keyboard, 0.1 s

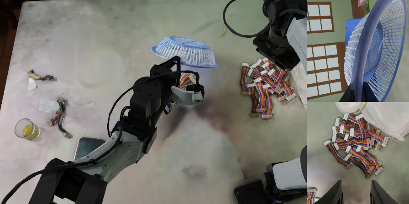R 221 671 357, 18 97 16, 69 -1 -72, 31. L -19 698 373, 39 25 89, -10 97 -23, 10. Camera 864, -10 93 36, 99 11 0

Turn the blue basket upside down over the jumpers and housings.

L> a2 f4 s5 z14
